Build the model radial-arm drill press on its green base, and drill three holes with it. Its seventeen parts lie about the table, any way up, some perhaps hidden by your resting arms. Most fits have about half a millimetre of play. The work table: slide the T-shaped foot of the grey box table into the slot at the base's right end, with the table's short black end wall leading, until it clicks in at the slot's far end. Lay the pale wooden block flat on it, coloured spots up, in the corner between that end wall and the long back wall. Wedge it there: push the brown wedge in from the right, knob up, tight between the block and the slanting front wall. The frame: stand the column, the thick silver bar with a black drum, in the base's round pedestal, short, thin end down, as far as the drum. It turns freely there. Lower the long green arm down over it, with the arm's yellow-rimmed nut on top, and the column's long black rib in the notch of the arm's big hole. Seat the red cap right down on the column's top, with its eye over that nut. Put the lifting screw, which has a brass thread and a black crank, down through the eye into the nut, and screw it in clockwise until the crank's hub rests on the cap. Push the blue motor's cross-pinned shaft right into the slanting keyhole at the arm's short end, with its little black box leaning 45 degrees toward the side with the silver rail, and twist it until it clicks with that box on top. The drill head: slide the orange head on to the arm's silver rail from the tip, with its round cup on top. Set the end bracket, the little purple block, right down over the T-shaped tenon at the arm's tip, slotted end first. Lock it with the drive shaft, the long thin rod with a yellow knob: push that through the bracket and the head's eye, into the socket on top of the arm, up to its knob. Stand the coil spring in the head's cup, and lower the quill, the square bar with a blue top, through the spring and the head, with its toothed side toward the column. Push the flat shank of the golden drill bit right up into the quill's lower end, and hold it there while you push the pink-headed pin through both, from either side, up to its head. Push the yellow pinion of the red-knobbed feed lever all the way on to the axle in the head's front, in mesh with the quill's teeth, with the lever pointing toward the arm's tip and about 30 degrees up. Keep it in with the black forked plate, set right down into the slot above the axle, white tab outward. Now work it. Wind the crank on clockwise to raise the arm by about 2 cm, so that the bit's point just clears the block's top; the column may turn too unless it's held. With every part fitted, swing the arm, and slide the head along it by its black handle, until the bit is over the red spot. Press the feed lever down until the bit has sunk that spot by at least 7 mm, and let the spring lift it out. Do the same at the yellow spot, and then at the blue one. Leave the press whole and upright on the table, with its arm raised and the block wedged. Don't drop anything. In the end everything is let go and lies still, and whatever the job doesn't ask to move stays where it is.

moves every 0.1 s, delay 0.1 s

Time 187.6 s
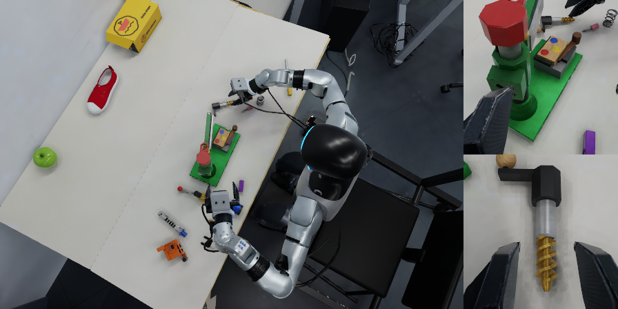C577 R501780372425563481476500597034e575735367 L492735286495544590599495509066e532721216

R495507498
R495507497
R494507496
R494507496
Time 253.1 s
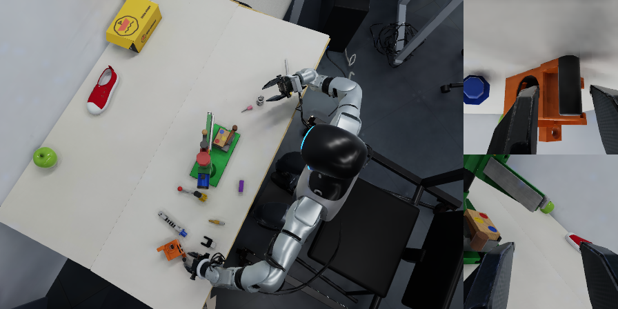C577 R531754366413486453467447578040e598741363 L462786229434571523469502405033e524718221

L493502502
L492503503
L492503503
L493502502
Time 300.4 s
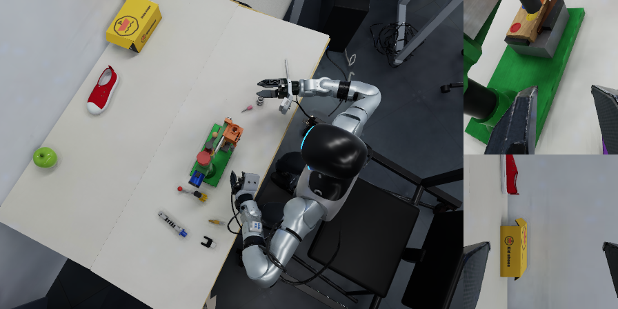C577 R525751371400502497498400503070e613737358 L505764300481555581593536497034e520712225

R500493507 L505515488478498490500
R500494507 L504515488478498490500
R500494506 L505515488478498490500
R500494504 L505515488478498490500
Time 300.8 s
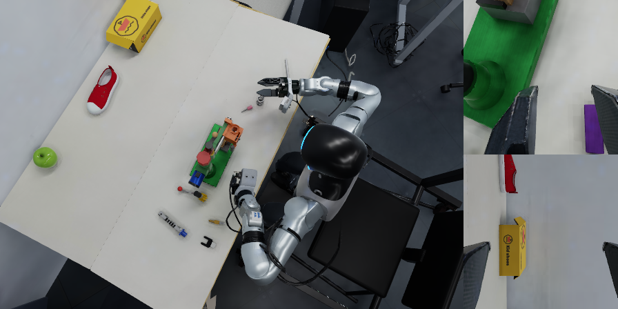C577 R525750372400501498498400503070e612736358 L506769297487575565597524491034e517712228

R500496503 L504515487477497490500
R500498502 L502511490484498493500
L500509490486497494500
L499508492487497495500
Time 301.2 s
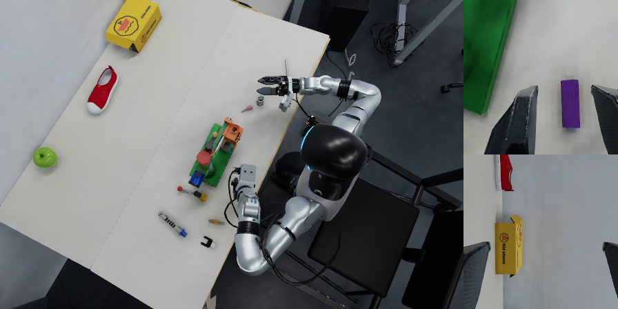C577 R525749373400501498499400503070e612736358 L508773294494588548598513488034e512713233

L500507494487498495500
L499507493486498495500
L499507492486498495500
L500507493486498494500
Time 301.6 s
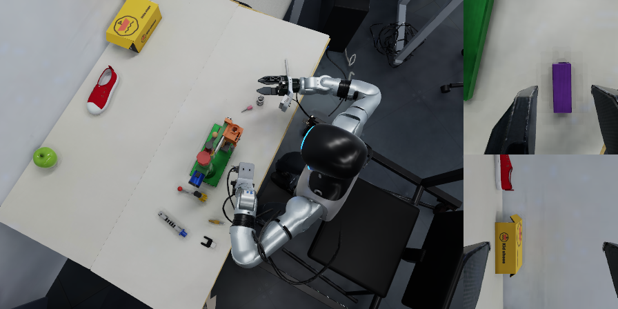C577 R525749373400501498499400503070e612736358 L509775293500594533599505487034e508714237

L499506493490498496500
L498503496495498498500
L497501499
L498500501
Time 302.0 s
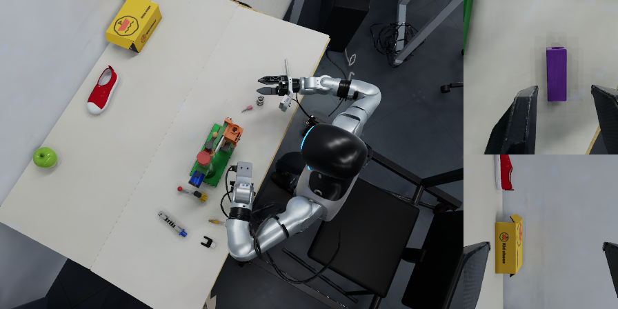C577 R525749373400501498499400503070e612736358 L509777291503597525599500488034e506715241

L498500501
L498500502
L498499501
hold
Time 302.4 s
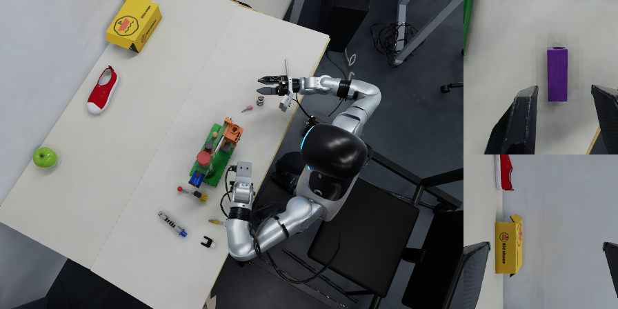C577 R525749373400501498499400503070e612736358 L509777291503597525599500489034e506715241

Le500504500
Le500505500
hold
L499499502
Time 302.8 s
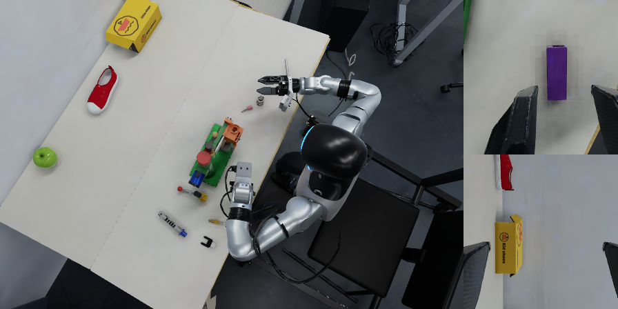C577 R525749373400501498499400503070e612736358 L509777291503597525599500489034e506716241

L500500501
hold
hold
hold
